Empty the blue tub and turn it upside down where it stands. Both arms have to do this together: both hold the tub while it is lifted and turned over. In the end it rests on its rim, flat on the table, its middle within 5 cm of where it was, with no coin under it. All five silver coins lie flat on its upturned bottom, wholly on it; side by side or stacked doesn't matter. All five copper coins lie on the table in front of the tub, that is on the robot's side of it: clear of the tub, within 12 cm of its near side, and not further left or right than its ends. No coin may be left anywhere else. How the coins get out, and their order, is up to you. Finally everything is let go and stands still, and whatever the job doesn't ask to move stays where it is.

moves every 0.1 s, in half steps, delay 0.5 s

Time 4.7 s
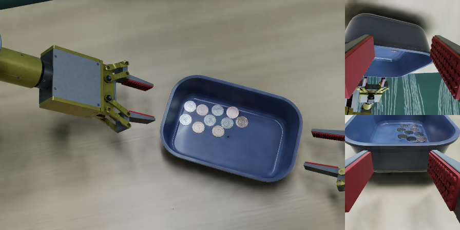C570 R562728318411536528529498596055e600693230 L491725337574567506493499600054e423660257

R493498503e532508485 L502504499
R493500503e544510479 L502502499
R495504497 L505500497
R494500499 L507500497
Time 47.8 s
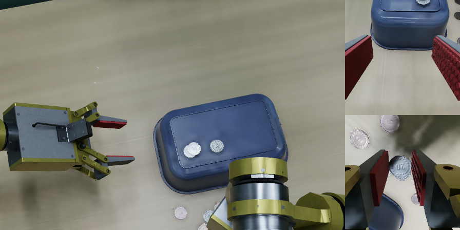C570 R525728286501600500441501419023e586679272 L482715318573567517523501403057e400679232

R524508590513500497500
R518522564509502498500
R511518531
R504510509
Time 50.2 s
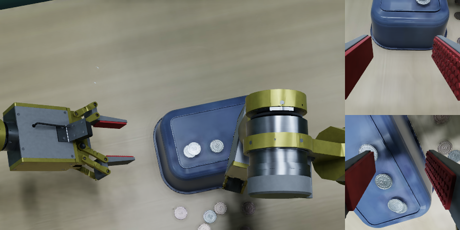C570 R527718306500600509490509401050e591668289 L482715318573567517523501403057e400679232

R490560471495470497500
R500534492
R500518500e496524472
R502512500e495524470
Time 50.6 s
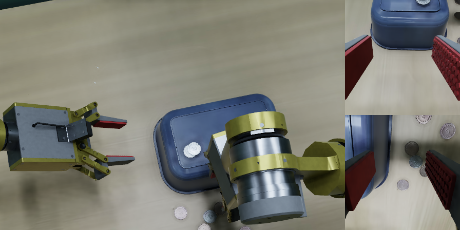C570 R520723294499600502544502410050e589667289 L482715318573567517523501403057e400679232

R497506493
hold
hold
hold
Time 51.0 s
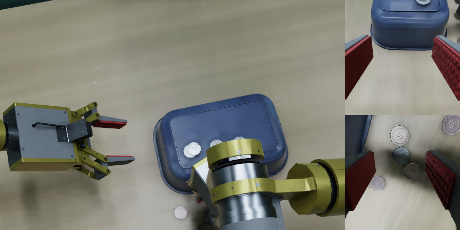C570 R520733291501600501556500417050e589670285 L482715318573567517523501403057e400679232

hold
R498510500500482500483
R499522498500464500483
R502524499500476500488
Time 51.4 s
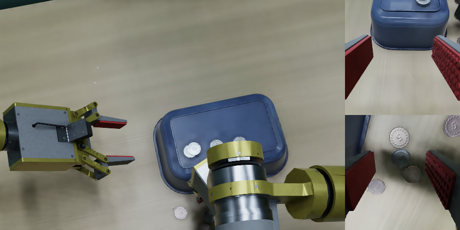C570 R519733290500600500556500417050e589673283 L482715318573567517523501403057e400679232

R502520500500492500500e498522473
R500514500e492524465
R497512493
R500508498
R500504500
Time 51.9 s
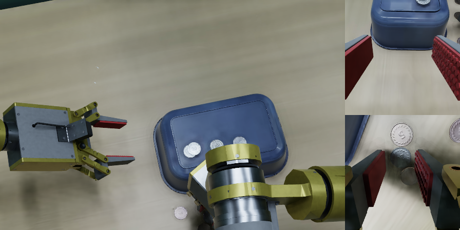C570 R519737290500600500568500427030e589673282 L482715318573567517523501403057e400679232

R500502500502500500489e495508485
R500502500502500500489e495508486
R499502498500500500491
R502506499
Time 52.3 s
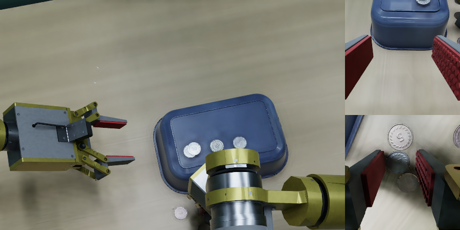C570 R519739289500600500569500428031e589676279 L482715318573567517523501403057e400679232

hold
hold
hold
hold
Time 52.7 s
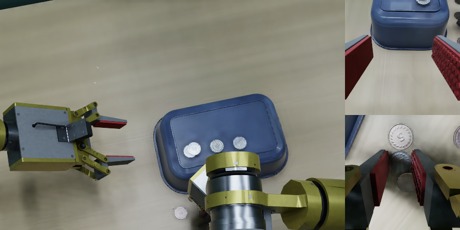C570 R519739289500600500570500428023e589677278 L482715318573567517523501403057e400679232

R500492500
R500486500
R498474500
R498464500
R498460500e483494494
R498460501e482492496
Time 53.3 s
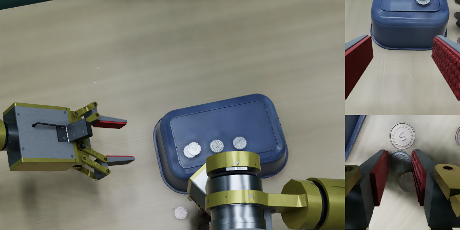C570 R520739290500600501569500428023e588676278 L482715318573567517523501403057e400679232

R496478499
R499496498
hold
hold
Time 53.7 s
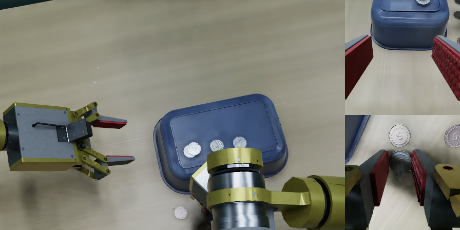C570 R520732290501600501569500428023e587675278 L482715318573567517523501403057e400679232

R514470520500500500495
R528440539500500500506
R545440570
R561454590
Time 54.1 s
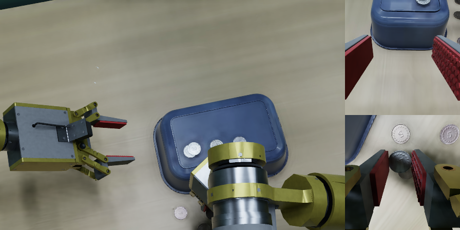C570 R520730289501600501569500428023e586674279 L482715318573567517523501403057e400679232

R573476601
R574494606e572474562
R560516584e567482548
R547532562
R524524528
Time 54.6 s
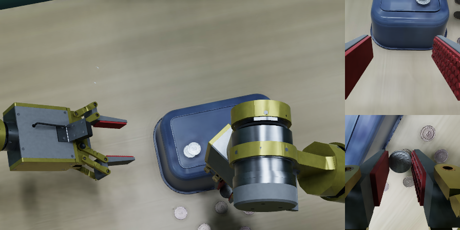C570 R529718302500600500570500428023e590670285 L482715318573567517523501403057e400679232

R507510506
R500504500500500500514
R500502500500500500510
R500500500500500500508
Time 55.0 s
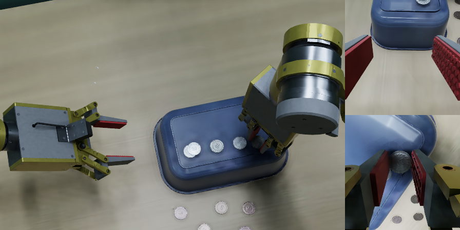C570 R541720320500600501569501428023e601667294 L482715318573567517523501403057e400679232

hold
hold
hold
hold
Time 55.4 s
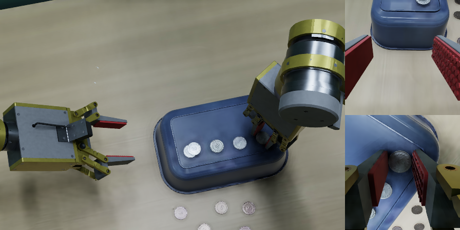C570 R542722321500600501569501428032e603668295 L482715318573567517523501403057e400679232

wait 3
R506474501500500500519
R511446505498500500519
R543442518500500500514
R577450530
R577464530
R560470524
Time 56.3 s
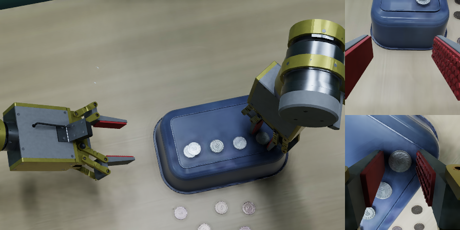C570 R543721321501600500569499428037e604667295 L482715318573567517523501403057e400679232

R532484512
R507496504
hold
hold
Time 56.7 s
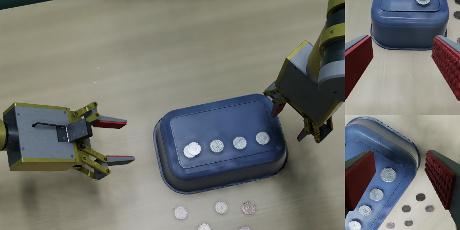C570 R555710325501600500569500428050e608665298 L482715318573567517523501403057e400679232

hold
hold
hold
hold
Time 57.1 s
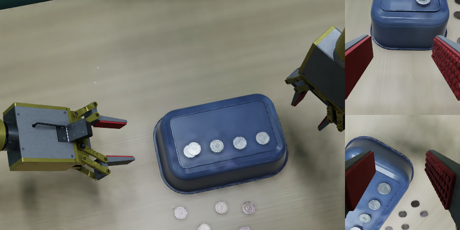C570 R559708327501600500569500427050e612664300 L482715318573567517523501403057e400679232

hold
hold
hold
hold
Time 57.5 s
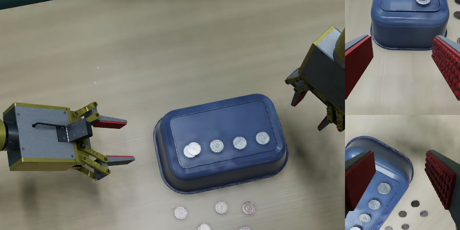C570 R559708327501600500569500427050e612664300 L482715318573567517523501403057e400679232

hold
hold
hold
hold
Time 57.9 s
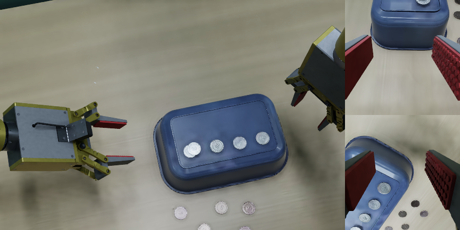C570 R559708327501600500569500427050e612664300 L482715318573567517523501403057e400679232

done
